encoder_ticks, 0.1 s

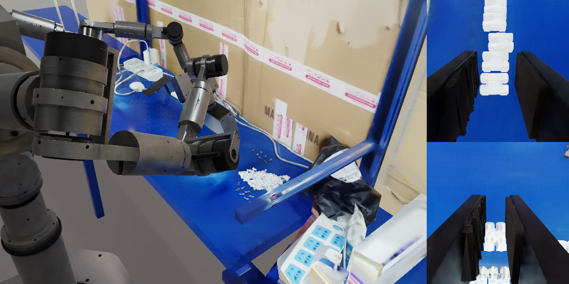R joints 154 -97 -102 -58 10 94 39, 510 -91 16, 38 1 -93, 1 -100 -1, 15. L joints 21 88 -54 -29 -85 63 66, 565 78 18, 2 -66 -75, -100 -2 -1, 29. Camera -76 -838 647, 49 68 -55, 81 -58 0
3798,949,888,1383,2157,3117,2489,15,2282,3044,1431,1713,1084,2764,2804,29

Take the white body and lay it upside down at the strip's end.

3799,949,888,1383,2158,3118,2489,10,2286,3038,1431,1695,1086,2763,2794,28
